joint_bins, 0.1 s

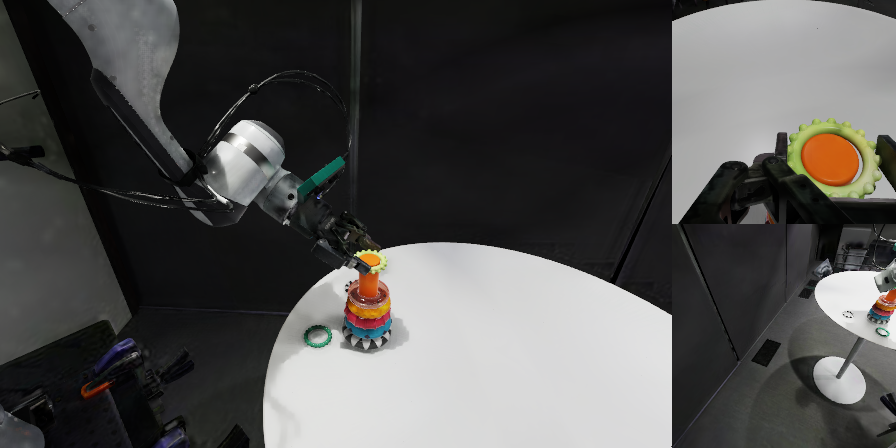R joints 7 18 -8 -129 -91 130 -39, 585 -164 194, 36 -79 -50, -91 -42 1, 66. Camera 186 -484 542, 61 63 -47, 72 -70 -1

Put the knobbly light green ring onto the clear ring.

128 132 128 129 126 128 131 163
